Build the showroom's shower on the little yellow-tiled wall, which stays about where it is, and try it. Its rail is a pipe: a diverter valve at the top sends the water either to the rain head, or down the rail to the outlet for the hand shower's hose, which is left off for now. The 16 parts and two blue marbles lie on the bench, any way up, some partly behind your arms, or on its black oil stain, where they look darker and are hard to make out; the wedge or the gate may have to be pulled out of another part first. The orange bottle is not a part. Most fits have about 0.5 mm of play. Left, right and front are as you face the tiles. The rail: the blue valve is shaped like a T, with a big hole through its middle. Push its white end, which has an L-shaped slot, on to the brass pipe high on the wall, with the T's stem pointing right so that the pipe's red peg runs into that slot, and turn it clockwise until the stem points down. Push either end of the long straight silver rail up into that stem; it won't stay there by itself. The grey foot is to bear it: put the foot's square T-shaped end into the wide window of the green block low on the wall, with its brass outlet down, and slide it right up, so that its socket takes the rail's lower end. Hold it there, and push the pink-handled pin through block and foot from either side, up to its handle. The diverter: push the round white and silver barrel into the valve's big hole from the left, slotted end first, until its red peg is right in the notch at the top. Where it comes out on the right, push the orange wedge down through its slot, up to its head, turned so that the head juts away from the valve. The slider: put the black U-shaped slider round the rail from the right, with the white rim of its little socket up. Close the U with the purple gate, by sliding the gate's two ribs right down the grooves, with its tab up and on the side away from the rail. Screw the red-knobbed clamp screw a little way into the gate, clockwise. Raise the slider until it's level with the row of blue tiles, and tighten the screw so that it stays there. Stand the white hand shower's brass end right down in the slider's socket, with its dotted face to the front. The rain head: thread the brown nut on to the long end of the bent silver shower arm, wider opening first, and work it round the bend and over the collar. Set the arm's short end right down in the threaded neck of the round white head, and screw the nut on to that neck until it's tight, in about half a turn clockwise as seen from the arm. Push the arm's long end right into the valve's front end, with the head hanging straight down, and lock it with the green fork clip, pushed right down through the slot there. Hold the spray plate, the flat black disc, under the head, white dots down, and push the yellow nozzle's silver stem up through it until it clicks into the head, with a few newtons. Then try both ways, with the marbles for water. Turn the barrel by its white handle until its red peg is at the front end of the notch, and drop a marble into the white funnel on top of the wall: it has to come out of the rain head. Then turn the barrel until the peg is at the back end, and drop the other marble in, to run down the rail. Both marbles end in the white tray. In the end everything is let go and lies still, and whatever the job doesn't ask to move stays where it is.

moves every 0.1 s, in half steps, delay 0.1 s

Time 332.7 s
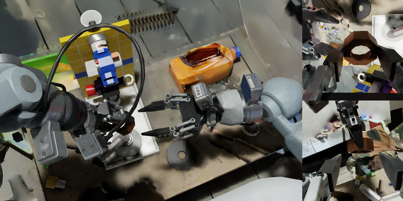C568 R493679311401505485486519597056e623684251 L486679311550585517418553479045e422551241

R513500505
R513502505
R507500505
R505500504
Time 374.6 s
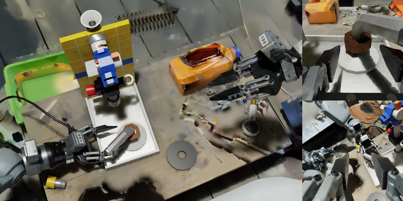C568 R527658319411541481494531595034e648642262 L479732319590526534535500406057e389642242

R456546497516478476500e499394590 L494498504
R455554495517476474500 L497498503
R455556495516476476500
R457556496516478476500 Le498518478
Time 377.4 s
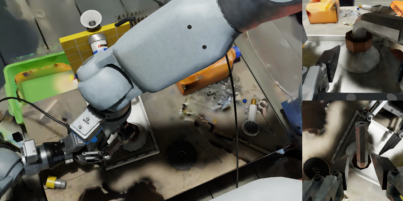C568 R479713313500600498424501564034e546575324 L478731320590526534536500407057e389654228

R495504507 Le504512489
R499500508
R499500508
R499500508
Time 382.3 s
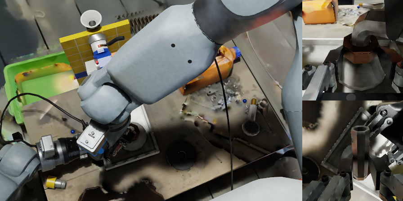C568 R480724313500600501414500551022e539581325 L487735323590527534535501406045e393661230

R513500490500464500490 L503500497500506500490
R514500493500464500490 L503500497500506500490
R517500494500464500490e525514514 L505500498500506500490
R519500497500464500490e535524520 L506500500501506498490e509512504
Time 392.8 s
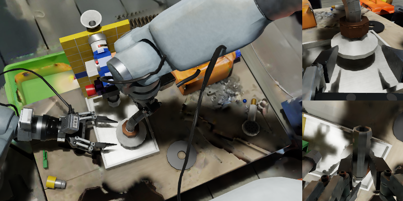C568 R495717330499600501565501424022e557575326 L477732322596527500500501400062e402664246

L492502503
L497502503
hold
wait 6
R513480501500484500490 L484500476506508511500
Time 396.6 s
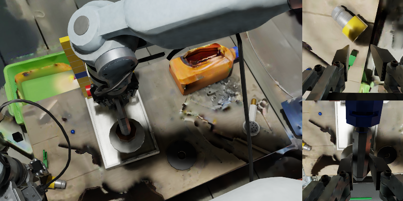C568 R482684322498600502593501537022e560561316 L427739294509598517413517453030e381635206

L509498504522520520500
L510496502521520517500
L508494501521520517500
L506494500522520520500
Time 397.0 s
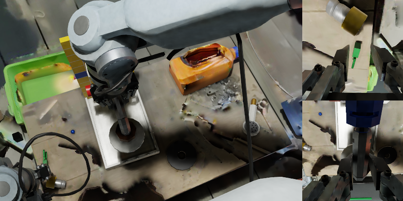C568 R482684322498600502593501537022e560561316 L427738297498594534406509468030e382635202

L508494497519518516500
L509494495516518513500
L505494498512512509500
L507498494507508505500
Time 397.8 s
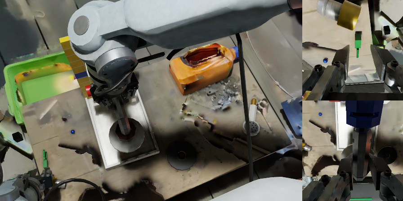C568 R482684322498600502593501537022e560561316 L427736298491586550401500484030e382634197

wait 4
L500514506503502499500
L499528514
L492534514
L493530517501500498500
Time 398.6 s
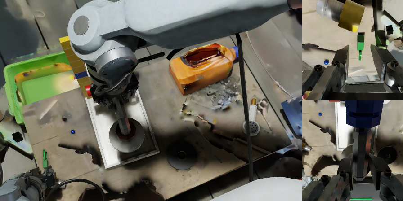C568 R482684322498600502593501537022e560561316 L428739300493586551401501485030e382635199

L493526512
L492524510
L497516507
L498510506
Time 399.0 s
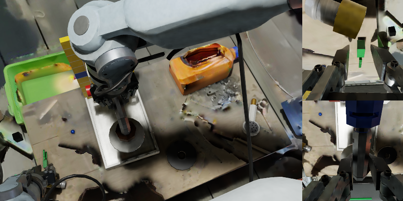C568 R482684322498600502593501537022e560561316 L427744303494586551401502485030e382638201

L497504503500500500470
L497502501500500500470
L497502501499500502481
L497502501499500502491
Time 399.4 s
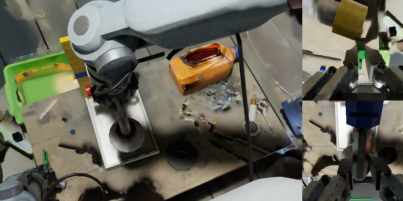C568 R482684322498600502593501537022e560561316 L427745303493586551401502485010e382638202

L498500499500500500491
L498500499500500500491
L496484499
L496468499
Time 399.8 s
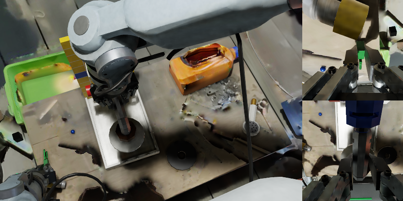C568 R482684322498600502593501537022e560561316 L427744303493586551401501485010e382638202

L497458503
L499460504
L497470503
L497478501
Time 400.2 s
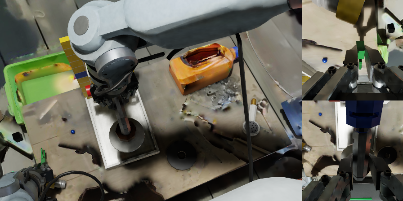C568 R482684322498600502593501537022e560561316 L427738303493586551401501485010e382636200

L497488501
L497494501
L497498501
L497498501
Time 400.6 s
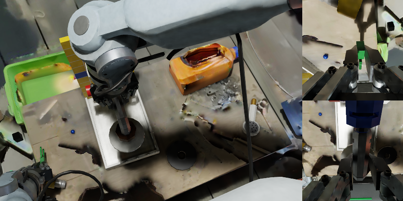C568 R482684322498600502593501537022e560561316 L427736303493586551401501485010e382635200

L497498501
L497498501
L497498501
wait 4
R498498506503500499490
R496496511
R498496510
R499496508
R500498506
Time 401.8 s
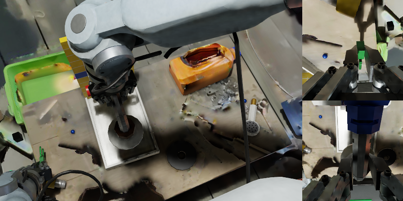C568 R481683324498600503593500537022e559561316 L427736303493586551401501485010e382635200

R498498506
R500498506
R499498508
R500498506
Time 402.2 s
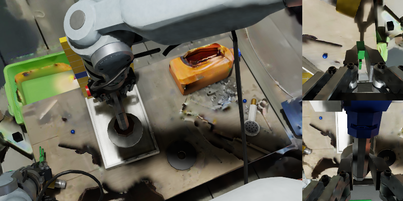C568 R480683325498600503593500537022e559561316 L427736303493586551401501485010e382635200

R500498506
hold
hold
hold
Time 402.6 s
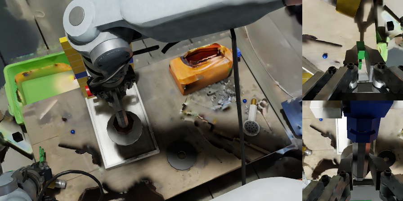C568 R480682326498600503593500537022e559561316 L427736303493586551401501485010e382635200

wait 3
R498498506503502499490
R496498511
R496496511
R496496511
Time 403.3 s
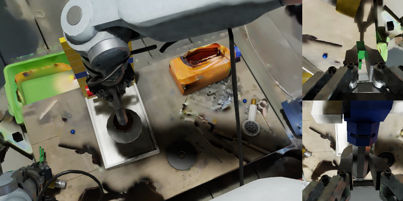C568 R480682327499600504593499536022e558561316 L427736303493586551401501485010e382635200

R495496513
R496498509
R497498507
R498498506e505510509
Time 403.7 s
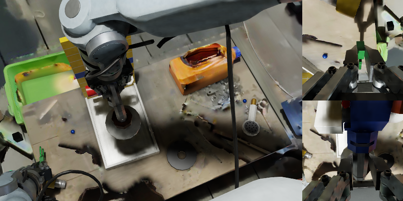C568 R479682329499600504593499536022e558562316 L427736303493586551401501485010e382635200

R498498506e505508509
R497498503
hold
hold
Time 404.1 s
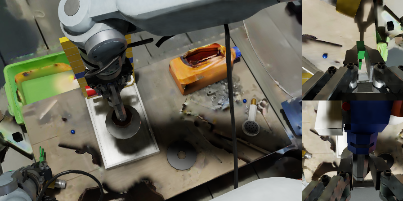C568 R479681329499600504593499536022e559563317 L427736303493586551401501485010e382635200

hold
R499500502504500501490 L513482505496492488491
R499502502506502502490 L527462513492482477491
R499502502504500501514 L531446525495480474491
R499500502502500501513 L536446527495480474491
R500480500502500501511 L533450524493480474491
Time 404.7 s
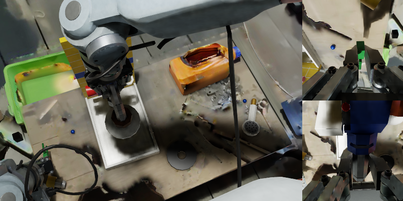C568 R479681330498600507593499536027e559562316 L432729304501589545405516472010e382634201

R502462494 L536448529494480472491
R505452487 L528448526493480474491
R511454483 L528448526493480474491
R529460471 L526448526493480474491
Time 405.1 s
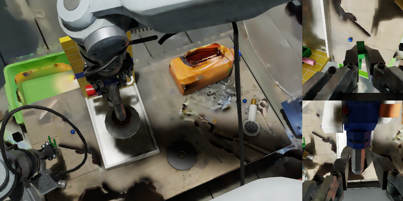C568 R480674329498600507594499535034e562559314 L440719308514591540416532457010e381633204

R546466460 L526448526491480473491
R556476456 L526448526491478473491
R559482455 L526448527493478474491
R547488463 L525448525491480475491
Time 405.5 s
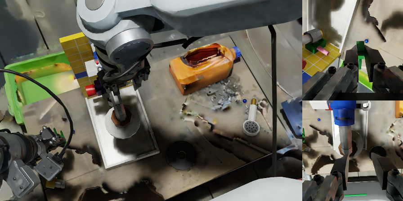C568 R489668323498600507594499535034e571555310 L447709311527589536432544442010e381633207

R533494472 L525448523491480475491
R517498485 L525446525491480473491e501510513
R508500490 L525448523490480472491e502512512
R502502494 L525450523490480470491
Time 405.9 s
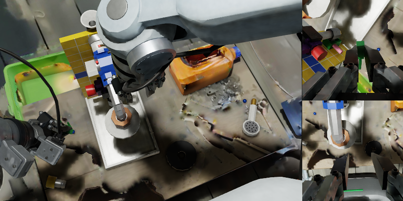C568 R494666320498600508593499536034e577554307 L453698314540585534451551430010e381633209

R502502494 L525450523490480470491
R502502494 L523448522490480472491
R502502494 L525448523490482472491
R502502494 L525448523490482472491
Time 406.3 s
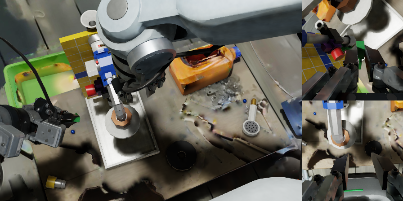C568 R494666320498600508593499536034e577554307 L459687318553578534473553420010e381633211

R502502494e496490490 L523448524490482472491
Re494488487 L525448525490482472491
L526450526490480472491
L529452524490482470491
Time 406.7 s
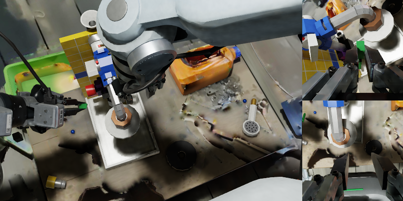C568 R494666319498600507593499536034e577553306 L464677321564568535495550413010e381634213

L532456523488484470491
L530466527488484471491e507526516
L530474527490486477491e507528516
L524482520492488482491
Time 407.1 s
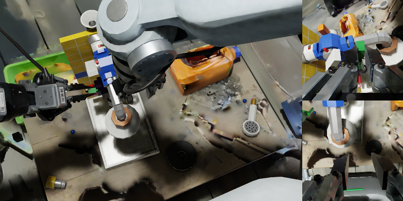C568 R494667319498600507593499536034e577552306 L471668326573557538514542410010e382637215

L521488517493492484491
L522494515494494487491
L519498516496494490491
L515496512497494492491
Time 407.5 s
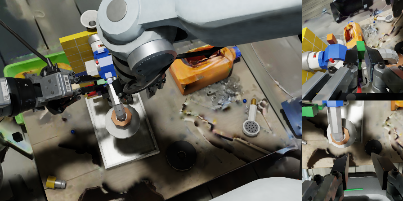C568 R494667319498600507593499536034e577552306 L475665329576551540524536410010e383639217

L513498511497494492491
Re497492492 L513500505498498495491
Re495492491 L513500505498498495491
L514500508497498492491
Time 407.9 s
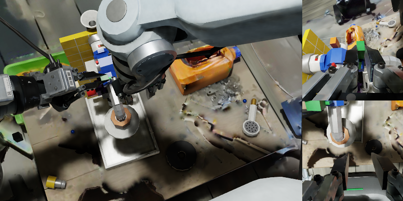C568 R494667319498600507593499536034e576552305 L477664331577548542528533410010e383641218

L514500508497498492491
L508502507
L502502505
L500502504
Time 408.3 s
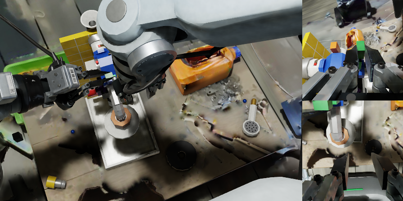C568 R494667319498600507593499536034e576551305 L479664332578546542530531410010e383642219

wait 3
L499504504497498503491
L498506506495498507491
L498504506
L500506504
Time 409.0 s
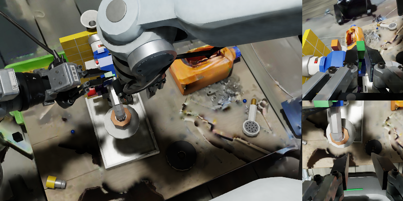C568 R494667319498600507593499536034e576551305 L479664332577549542530530409010e384642220

L499510502
L500508500
L499510502
L499510504
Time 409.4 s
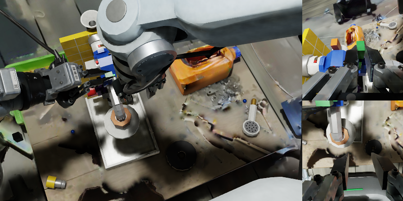C568 R494667319498600507593499536034e576551305 L479665333577549541530530409010e384642221

L500508504
L501504503
hold
hold
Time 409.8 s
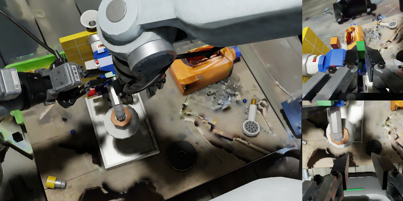C568 R494667319498600507593499536034e576551305 L479666333577549541530530409010e384642221

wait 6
L499508502
L499514504
L498516506
L499514504
L499514504
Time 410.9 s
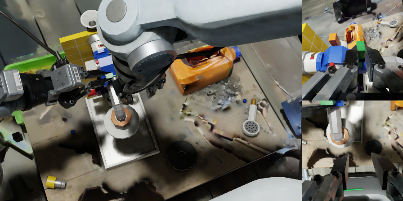C568 R494667319498600507593499536034e576551305 L479668334577549541530530409010e384643221

L499510504
L499510504
L499510504
L499508504
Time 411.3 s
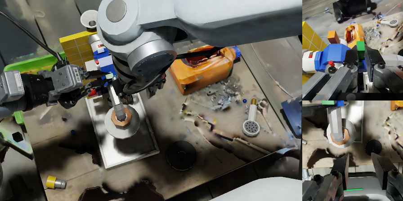C568 R494667319498600507593499536034e576551305 L479670334577549541530530409010e384643221

L497506501
L497506501
L497506501
L497506501
L497506501
L497506501
L497506501
L497506501
L497506501
hold
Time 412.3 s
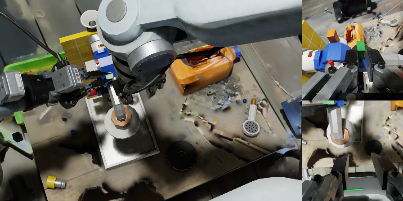C568 R494667319498600507593499536034e576551305 L479670334577549541530530409010e384643221

hold
hold
R514528497494506500540 L499502502500498500514
R526554493490514498540 L499502502500498500513
R535566493488516497540 L500502500500500500510
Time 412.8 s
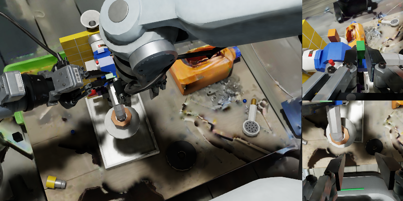C568 R495670318498600505594500533054e576552306 L479671335576549542531530410015e384643221

R534566490490514498537 L493490491
R534568490490516498526 L483482484
R534566490488516497514 L476478484
R534566490488516497500e493518519 L480476486
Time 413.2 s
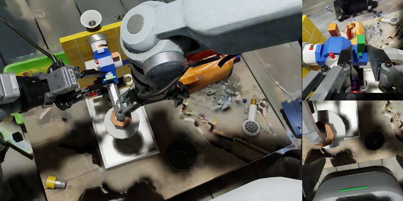C568 R501683317499600498598501522100e577557311 L476671334576549542531530410021e384643219

R534568490488516497500e489516517 L484478485
R537566489489514496500 L484478485
R534566490491514496500 L490480487
R532568491490516498500 L496484490
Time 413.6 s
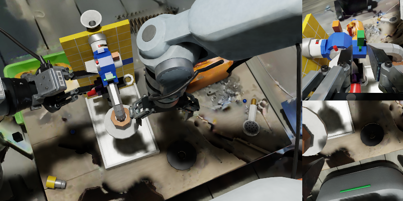C568 R507696315500600490599501511101e575561315 L472668332576549542531530410021e383641216

R532566489490516498500 L499486491
R532568491490516498500e485524522 L494502472498504510529
R529570492490514498500e477524521 L488518454494506519529
R530568495491514496500 L488524448494508521520
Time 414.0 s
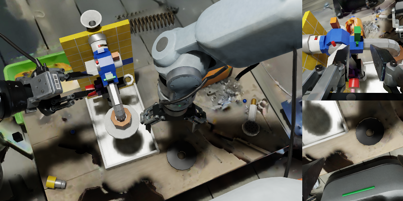C568 R513709313499599484600502500101e575568320 L469669329574553541529530409037e382639214

R525568497492514499500 L488530454493508523506
R522572498491514501500 L486538460493506523500
R522570498492514499500e476536523 L487536463494506521500
R522568500494514500500e467530519 L482544463490506524500
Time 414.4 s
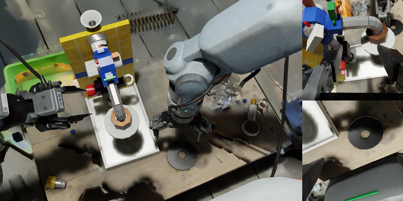C568 R517723312497597478600501491101e572576326 L465677321565567535521529407050e382636212

R522568500494512500500 L479550466490506526500
R522556498494510500500 L487540473494506521500
R513538499496506499500 L490542472494506521500
R508526501498504499500e471506503 L482550469490508524500e501506513
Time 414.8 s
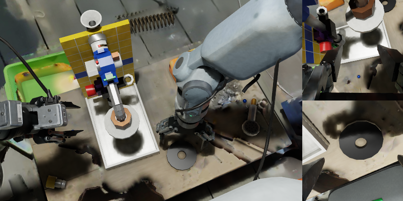C568 R521734311495596474599501483101e568582329 L460688315553580530514526405050e381635212

R506522502e466498499 L488544471492508520500e501506513
R509512504 L487544473492506520500
R505504504 L480552468490506524500
L487542473492506520500
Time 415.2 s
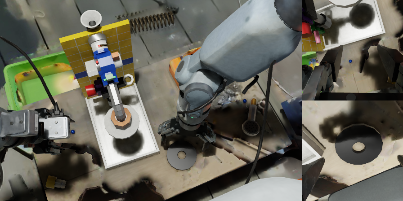C568 R522737311495596473598500482101e564583330 L454699311539589523506522403050e382635215

Re483492495 L485542473492506520500
Re480490496 L478548470492508525500
R502500505 L484544470492506520500
R500500504 L485542468492506520500
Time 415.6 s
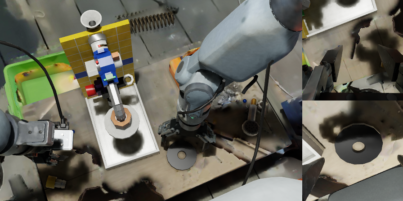C568 R522737311495596473598500482101e562582329 L448709306523596517500517401050e382635218

L475548466491508522500e499486519
L480544468492508520500e499482519
L473542470493506523500
L475544466491508522500
